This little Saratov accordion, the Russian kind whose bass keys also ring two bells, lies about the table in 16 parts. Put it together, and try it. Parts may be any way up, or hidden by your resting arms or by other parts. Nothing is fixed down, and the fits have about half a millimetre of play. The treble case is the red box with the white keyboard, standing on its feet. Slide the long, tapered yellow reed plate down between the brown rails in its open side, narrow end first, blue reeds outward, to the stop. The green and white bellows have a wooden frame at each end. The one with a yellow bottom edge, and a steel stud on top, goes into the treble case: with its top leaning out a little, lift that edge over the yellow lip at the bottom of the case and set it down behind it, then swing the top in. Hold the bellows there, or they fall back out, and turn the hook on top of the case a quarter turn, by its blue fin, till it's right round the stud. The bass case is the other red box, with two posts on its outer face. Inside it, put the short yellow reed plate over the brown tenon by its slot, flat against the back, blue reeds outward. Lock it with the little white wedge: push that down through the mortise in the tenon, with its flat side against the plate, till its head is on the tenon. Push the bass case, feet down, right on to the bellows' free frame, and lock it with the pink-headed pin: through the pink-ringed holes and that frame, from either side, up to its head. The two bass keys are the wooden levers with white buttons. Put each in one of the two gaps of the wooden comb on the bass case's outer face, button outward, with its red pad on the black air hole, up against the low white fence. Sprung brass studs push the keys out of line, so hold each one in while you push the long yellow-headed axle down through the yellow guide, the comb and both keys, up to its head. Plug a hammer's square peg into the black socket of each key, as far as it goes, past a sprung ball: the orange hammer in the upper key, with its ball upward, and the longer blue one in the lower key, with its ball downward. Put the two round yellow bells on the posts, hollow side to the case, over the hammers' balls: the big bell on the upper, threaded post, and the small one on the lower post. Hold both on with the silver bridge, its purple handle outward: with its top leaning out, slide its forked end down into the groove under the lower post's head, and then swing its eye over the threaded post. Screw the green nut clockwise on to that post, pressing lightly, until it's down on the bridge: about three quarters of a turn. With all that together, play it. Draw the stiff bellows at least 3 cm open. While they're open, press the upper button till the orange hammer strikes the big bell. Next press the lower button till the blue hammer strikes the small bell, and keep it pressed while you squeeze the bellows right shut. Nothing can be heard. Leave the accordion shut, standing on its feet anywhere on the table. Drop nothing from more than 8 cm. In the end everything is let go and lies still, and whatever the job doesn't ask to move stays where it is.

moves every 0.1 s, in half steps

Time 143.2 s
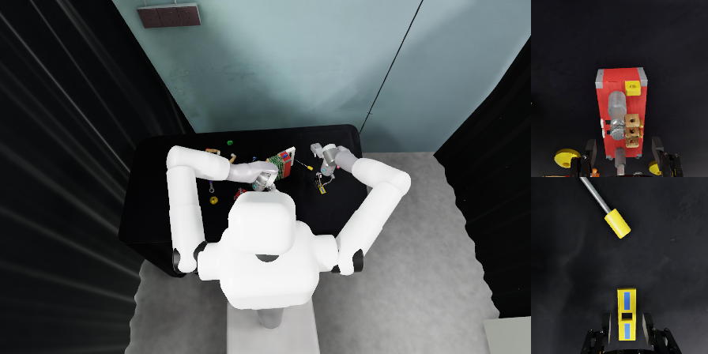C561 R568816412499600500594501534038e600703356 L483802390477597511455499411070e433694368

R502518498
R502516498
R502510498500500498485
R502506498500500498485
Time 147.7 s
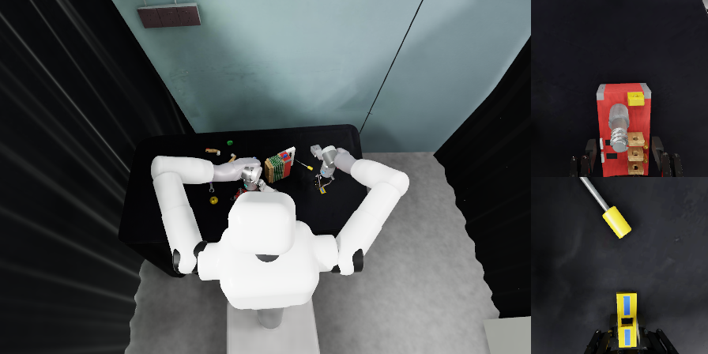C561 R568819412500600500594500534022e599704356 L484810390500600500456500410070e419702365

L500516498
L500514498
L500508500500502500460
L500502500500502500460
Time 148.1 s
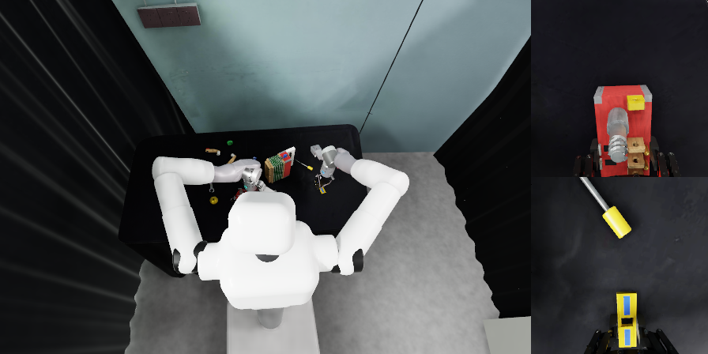C561 R568819412500600500594500534022e599704356 L484812389500600500456500410060e420703365

L500500500500500500460
L500500500500500500460
L500500500500500500460
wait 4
L502472500498500498490
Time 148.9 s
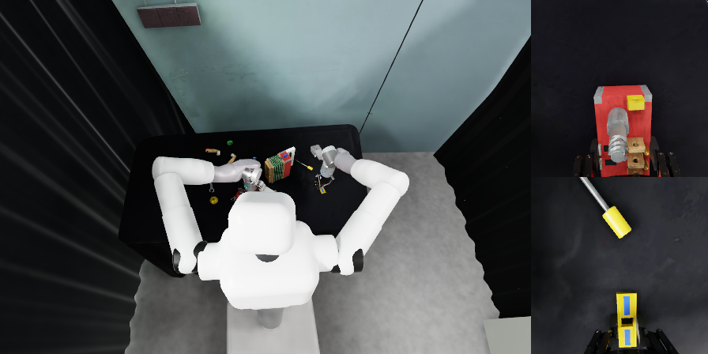C561 R568819412500600500594500534022e599704356 L484811389500600499456499410060e419703365

L502446500496498494490
L504444506493492480490
L504458506488490471490
L504464504484488469490
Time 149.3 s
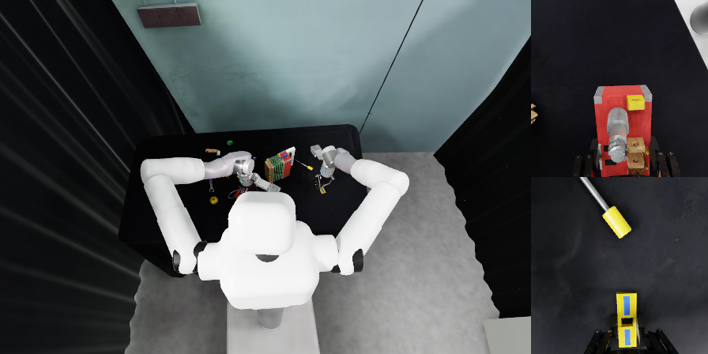C561 R568819412500600500594500534022e599704356 L485802389515598492459499409060e411701361

L506462506484486467490
L508458508484486467490
L508458508482486467490
L511454509484488467490
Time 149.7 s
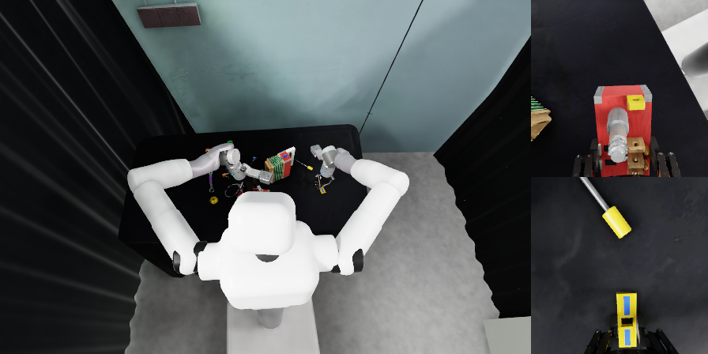C561 R568819412500600500594500534022e599704356 L487794389540590482467496406060e403704356

L511454509484486469490
L513450509484486467490
L515450509484488467490
L515450511484488469490
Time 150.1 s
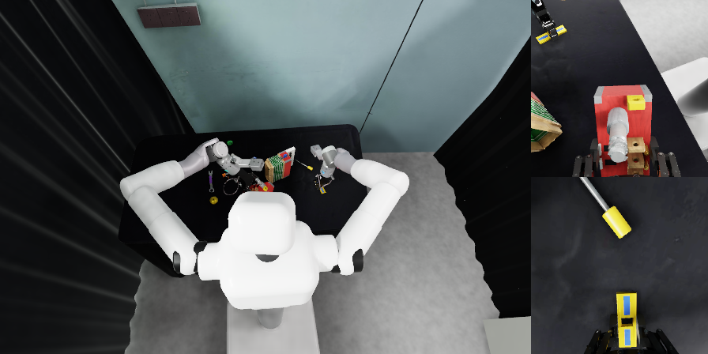C561 R568819412500600500594500534022e599704356 L490785390559578477473492404060e398707352

L517448509484488467490
L515448509484488467490
L515450509484488467490
R498470500502496506490 L517448511484488467490
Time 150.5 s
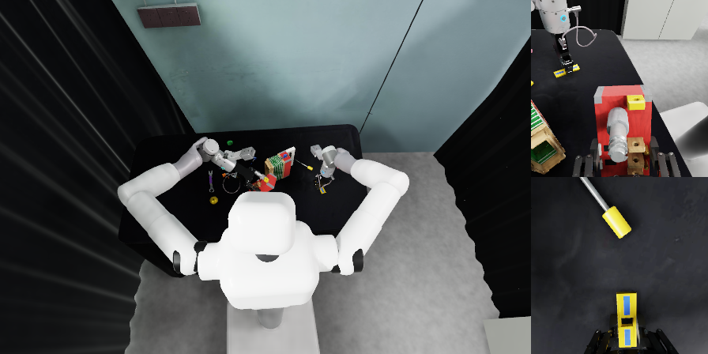C561 R568818412499600500594501535022e600704355 L495774392579555474479485403060e395711349

R496440500505492514490 L515448511482488469490
R490422501510486525490 L515450509482488469490
R482422497514482531490 L515450509484488467490
R477426491512486529490 L512458507486488471490
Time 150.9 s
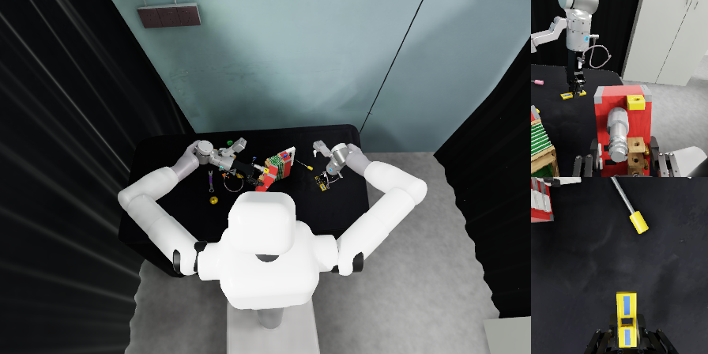C561 R566805410482598505588514545022e609699347 L498764393591533476483477404060e394716347

R473426490510488527490 L510464505486490473490
R476436493509488523490 L508470506489492479490
R476436493509490521490 L508474506491494481490
R471432490509488521490 L508470506491492479490
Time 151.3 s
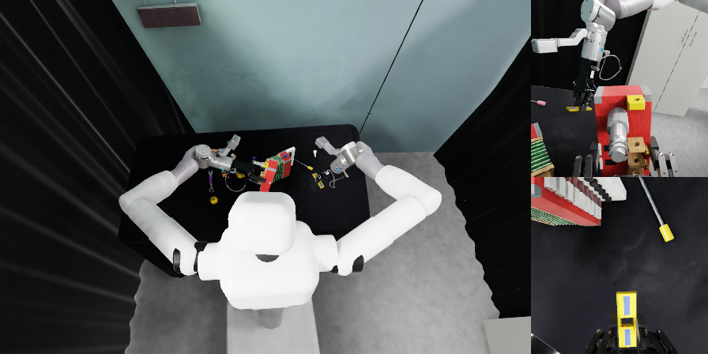C561 R561794407467594507581525553022e615696339 L500758394596518479484473405060e394719345

R469428488509488521490 L508472504489492479490
R482452495507494514490 L504482502493496486490
R480452495507494514490 L504484502493496486490
R469442488507490518490 L506476504491494481490
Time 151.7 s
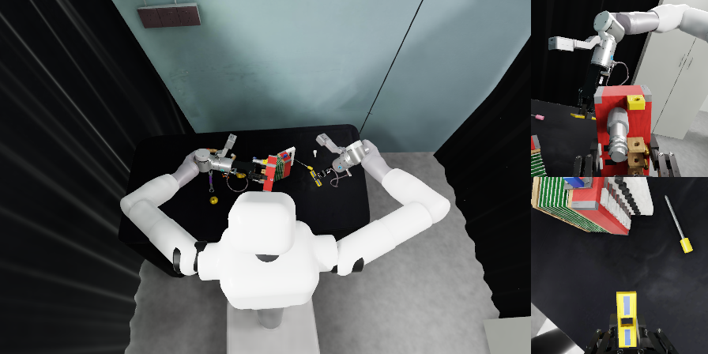C561 R556782404454588508573532560022e619695332 L502754395599503483485468407060e394723344

R465430488509488521490 L508476502491494479490
R475448491507492516490 L506484502493496486490
R475450491507492516490 L506484502493496486490
R467440486509488519490 L506478504491494481490
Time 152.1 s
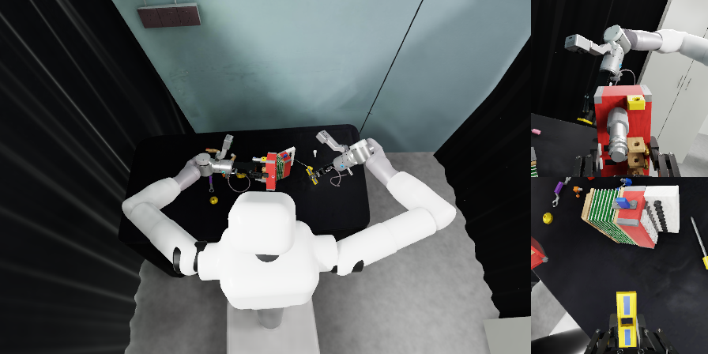C561 R550772401443581508564538567022e621695327 L503750396599491488485464408060e394726343

R463432486511488521490 L508480502491494479490
R475454491507492514490 L506488500493496484490
R473454492507492514490 L504488500493496484490
R465444486509488519490 L504484502491494479490
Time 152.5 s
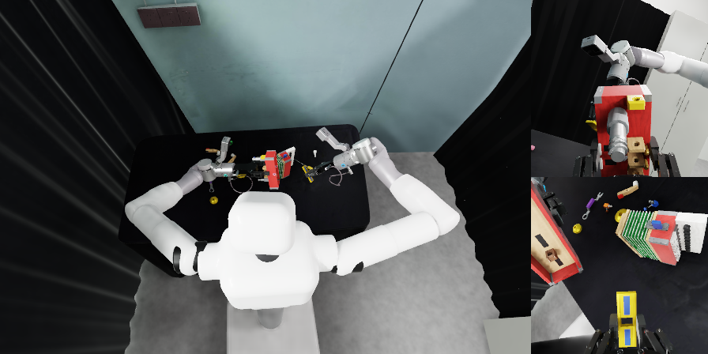C561 R543762399433573508554542573022e623695324 L504748397597478493484460410060e395730342

R461438484509486523490 L504484500489494477490
R459442484510486525490 L504488498486492475490
R455442485512484527490 L502490500486490473490
R465458486507488520490 L504494496491494479490e511538483
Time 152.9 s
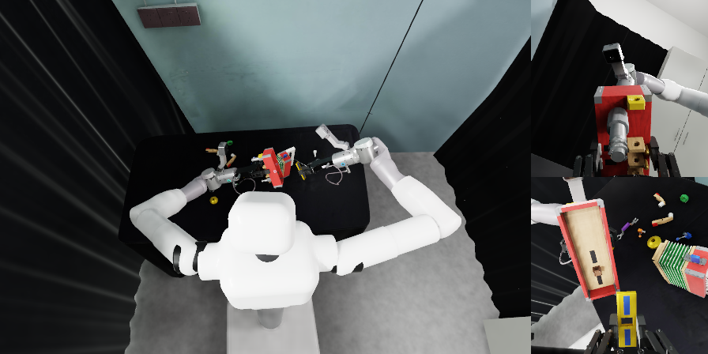C561 R535750395420560505538545581022e623696322 L504746397592461502483455412060e397736340

R465470488507488522490 L504496496495498490490e507524490
R455468487510484529490 L500494500
R451488489508484528490 L500494500
R456504495507486520490 L498494500
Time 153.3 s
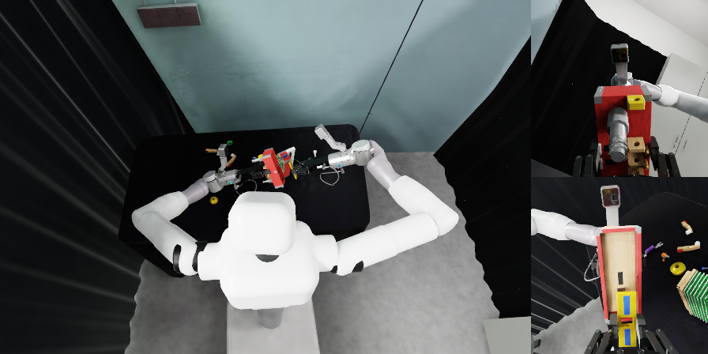C561 R526746393410544500521544587022e623697325 L505746397591459503482454413060e397739339

R470510494503490512490e493514522 L498494500
R478510495e495514514 L500496500
R478508499
R476508499
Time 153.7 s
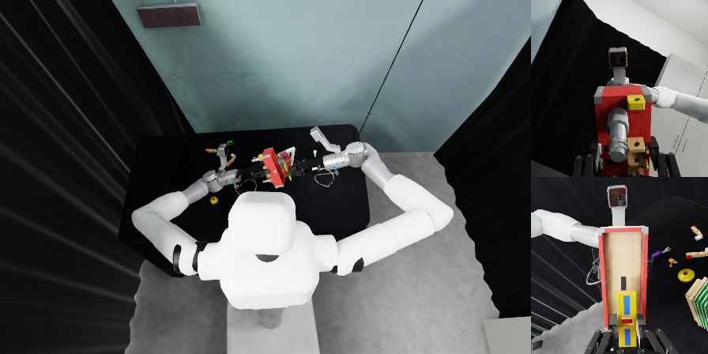C561 R522748393409541497518545588022e621698328 L505746397591459503482454413060e397738339

R478504497
R482504497
R484502499
R484504499
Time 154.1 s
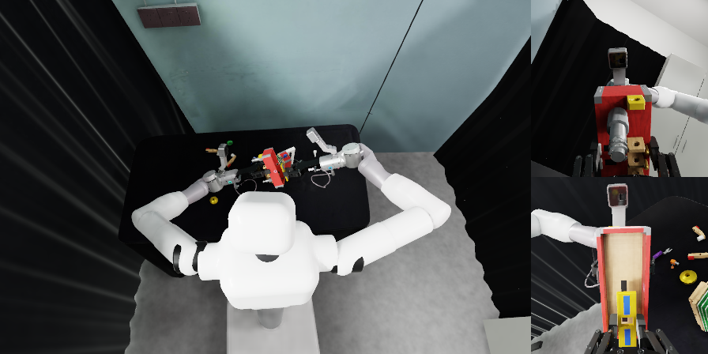C561 R519749393409541497517545588022e621698330 L505746397591459503482455413060e397738339

R482504499
R488502497 Le502510494
R494498498 Le502510494
R496496500
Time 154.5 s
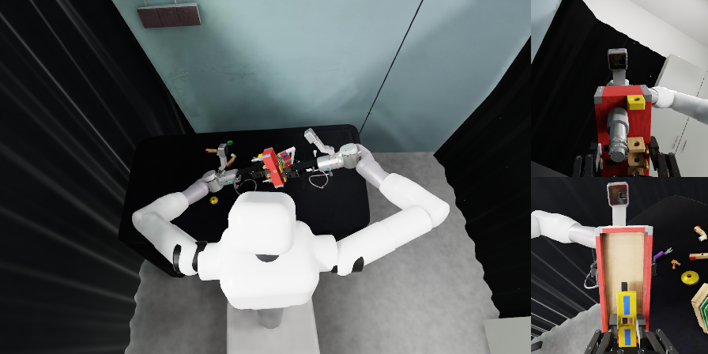C561 R517750393409541497517545588022e620698331 L504746397591458503482454413060e397739338

R496496500
hold
hold
hold
hold
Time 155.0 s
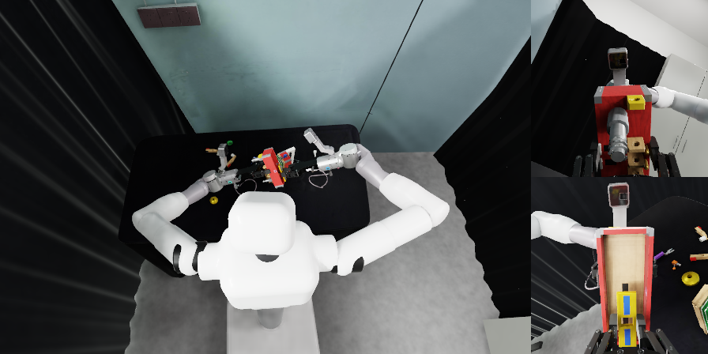C561 R517750393409541497517545588022e620698331 L504746397591458503482455413060e397740338

hold
hold
R498500500500502498490
R496500500
R494500498
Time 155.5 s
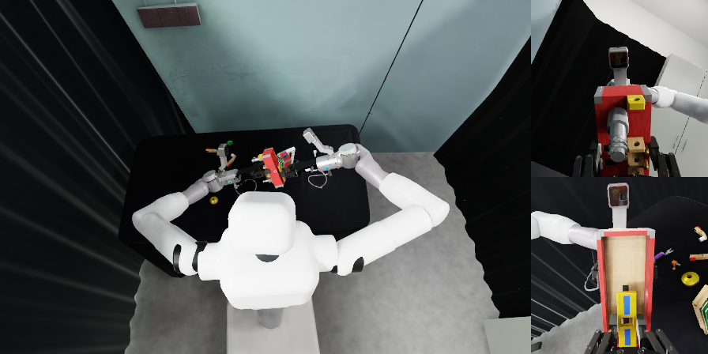C561 R516750393409541498518545588022e620698331 L505746397591459503482455413060e397740338

R492502500
R490504499
R490506499
R492506498
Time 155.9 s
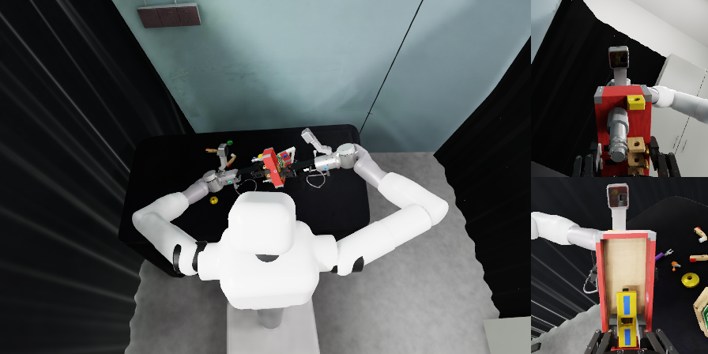C561 R515750393409541498518544588022e620698332 L505746397591459503482455413060e397740338

R492506498
R492506498
R488506499
R486506497
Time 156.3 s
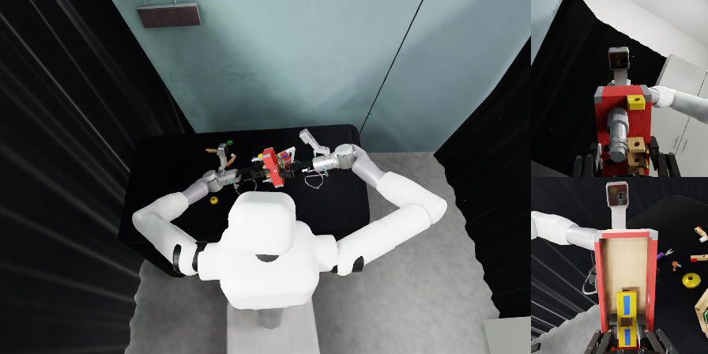C561 R513751393409541498518544588022e619698333 L504746397591459503482455413060e397740338

R490504499
R492504498
R490506499
R490506499
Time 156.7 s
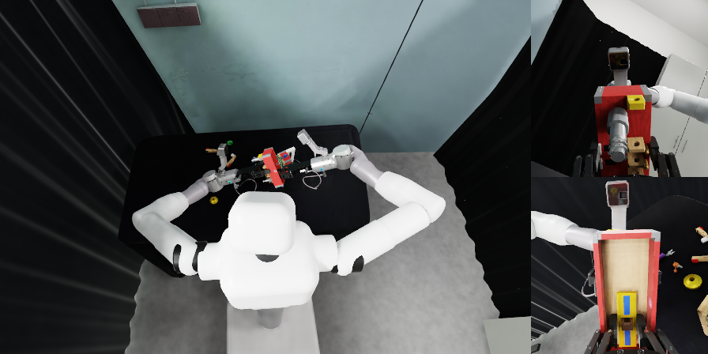C561 R511752393409541498518544588022e618698334 L504746397591459503482455413060e397740338

R490504499
R494502498
R496502498
R500500500
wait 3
R500500500500500500514
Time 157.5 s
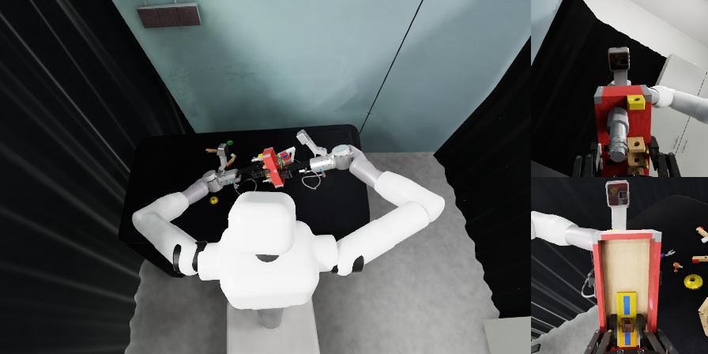C561 R511752393409541498518545588022e618699335 L504746397591459503482455413060e397740338

hold
hold
R500502500500500500494
R500502500500500500492
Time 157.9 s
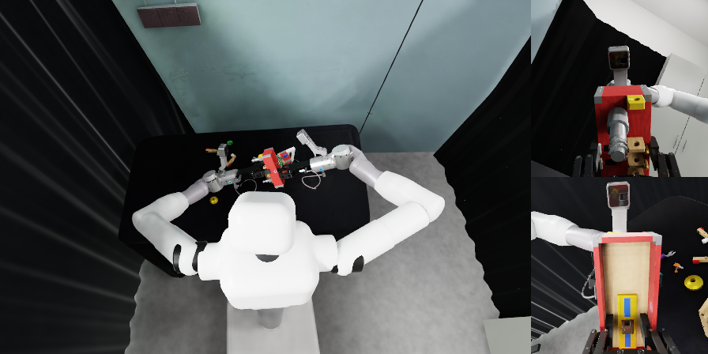C561 R511752393409541497518544588029e618699335 L505746397591459503482454413060e397740338

R500502500500500500494
hold
hold
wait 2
R528490500
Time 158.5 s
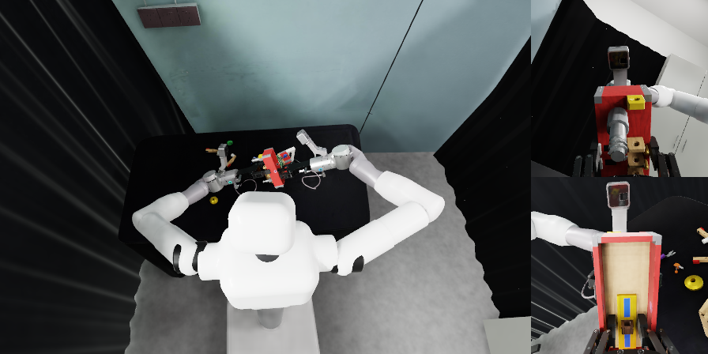C561 R511752392409541497517545588026e619699334 L505746397591459503482455413060e397740338

R554476501
R571468508
R545478507
R535494514497514490504
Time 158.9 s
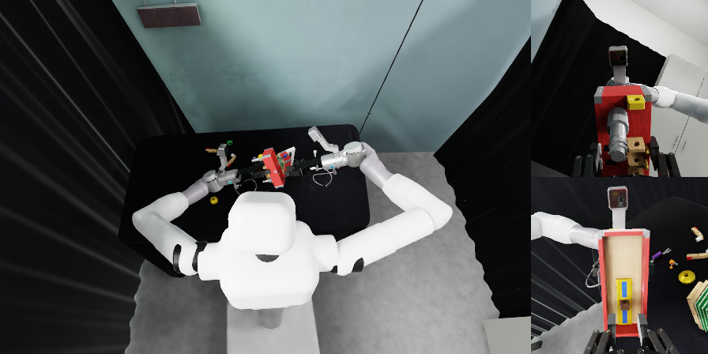C561 R521748393410543499520545587026e621698328 L505746397591459503482455413060e397740338

R539502518493524478500
R546508531493528478500
R547516541495528480500
R528510526497516488500
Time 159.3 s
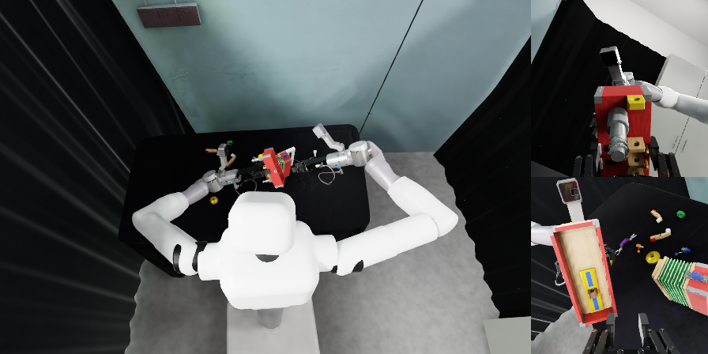C561 R530751400418556512542544579029e623697324 L505746397591459503482455413060e397740338

R526514529497514490500
R535526542497520486500
R532526540497518486500
R528528538497516486500
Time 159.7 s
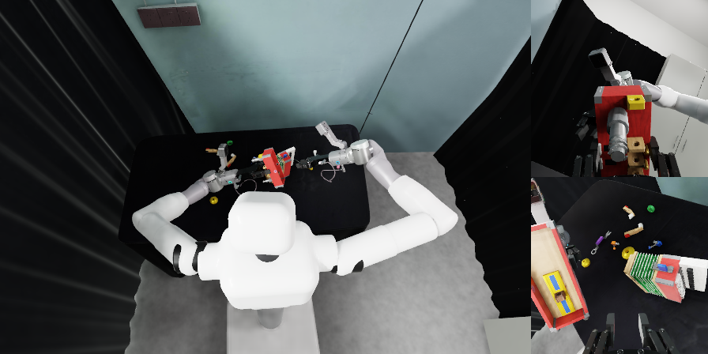C561 R536756408426563521556541572029e623697325 L505746397591459503482455413060e397740338

R531536544499518486500
R531538542499518486500e495510514
R531540542497520486500
R529540546497520488500 Le502510494
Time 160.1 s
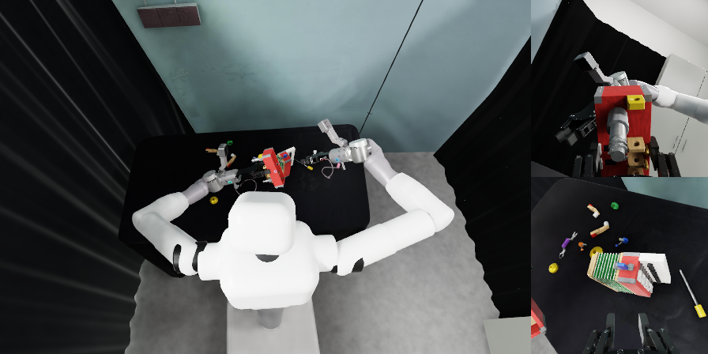C561 R543764417437571531569535563029e621698328 L505746397591459502482455413060e397740338

R529542546499518486500 Le502510494
R529542548499520486500
R527544548499520488500
R527546546501520488500
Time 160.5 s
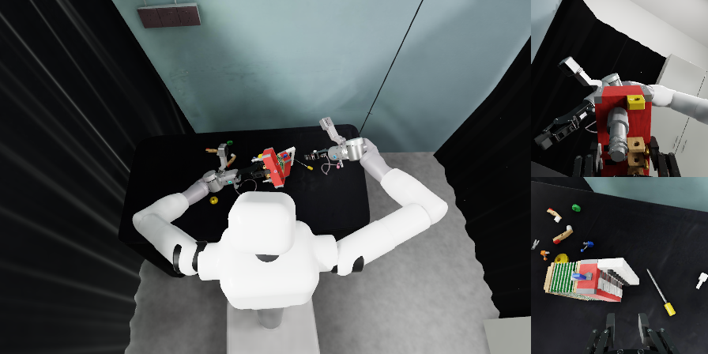C561 R548771427447576539580528553029e619698333 L504746397591458503482454413060e398741337

R516530525500510492500
R516530525500510492500
R524538541501518490500
R527548546499522488500
